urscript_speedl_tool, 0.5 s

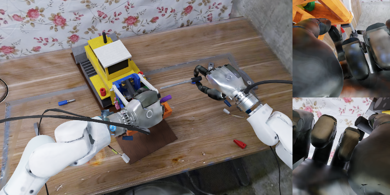R 175 681 540, -73 54 42, 17 74 -65, 14, tips 54 -142 239, 54 -166 239, 48 -134 149, 70 -130 139, 78 -143 115. L 9 650 404, 5 71 70, 85 -40 34, 0, tips -18 152 230, -21 158 230, -7 147 143, 14 148 139, 24 161 123. Camera 893, 0 83 56, 100 0 0

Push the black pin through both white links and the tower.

speedl(in_tool([-0.027, -0.029, -0.014, 0.12, -0.10, -0.23]), a=5) # right
rq_move(255) # right
set_thumb([0.000, 0.000, 0.000]) # right
set_index([0.000, 0.000, 0.000]) # right
set_middle([0.000, 0.000, 0.000]) # right
set_ring([0.000, 0.000, 0.000]) # right
set_little([0.000, 0.000, 0.000]) # right
speedl(in_tool([-0.001, -0.001, 0.001, 0.00, 0.00, 0.00]), a=5) # left
rq_move(255) # left
set_thumb([0.000, 0.000, 0.000]) # left
set_index([0.000, 0.000, 0.000]) # left
set_middle([0.000, 0.000, 0.000]) # left
set_ring([0.000, 0.000, 0.000]) # left
set_little([0.000, 0.000, 0.000]) # left
